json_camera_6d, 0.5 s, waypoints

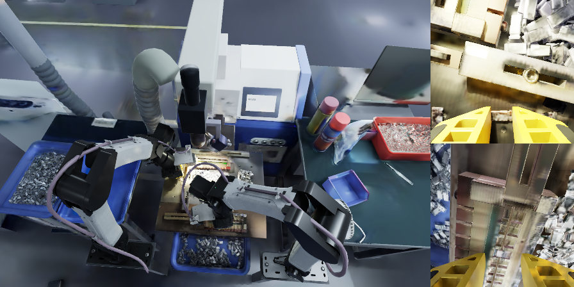R 21 258 786, 1 56 83, -16 -82 55, 28. L -140 108 903, 38 44 81, 20 81 -54, 15. Camera 872, 1 -55 -84
{"right": {"position": [0.021, 0.258, 0.786], "rotation": [-0.987, 0.136, -0.079, -0.158, -0.820, 0.550], "gripper": 0.028}, "left": {"position": [-0.140, 0.108, 0.903], "rotation": [0.902, -0.372, -0.219, 0.205, 0.815, -0.543], "gripper": 0.015}}

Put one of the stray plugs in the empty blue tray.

{"right": {"position": [0.021, 0.239, 0.760], "rotation": [-0.987, 0.091, -0.132, -0.146, -0.856, 0.496], "gripper": 0.027}, "left": {"position": [-0.153, 0.091, 0.867], "rotation": [0.886, -0.365, -0.286, 0.202, 0.859, -0.471], "gripper": 0.011}}
